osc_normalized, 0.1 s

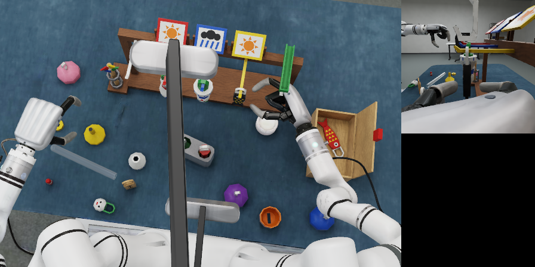R 409 -89 197, 7 100 0, 100 -7 1, 33, tips -2 92 127, -16 121 152, -14 79 81, -30 80 71, -46 83 61. L 298 327 240, 33 -59 -73, 87 -11 48, 62, tips 3 79 136, 19 135 150, 18 80 81, 34 81 71, 54 79 71. Camera -4 -1 1354, 26 3 -97, 11 -99 0

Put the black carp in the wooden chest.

[0.000, 0.040, -0.004, -0.005, -0.004, -0.002, 0.34, 0.000, 0.000, 0.000, 0.000, 0.000, 0.000, 0.000, 0.000, 0.000, 0.000, 0.000, 0.000, 0.000, 0.000, 0.000, 0.000, 0.000, 0.000, 0.000, 0.000, 0.000, -0.27, 0.000, 0.000, 0.000, 0.000, 0.000, 0.000, 0.000, 0.000, 0.000, 0.000, 0.000, 0.000, 0.000, 0.000, 0.000]
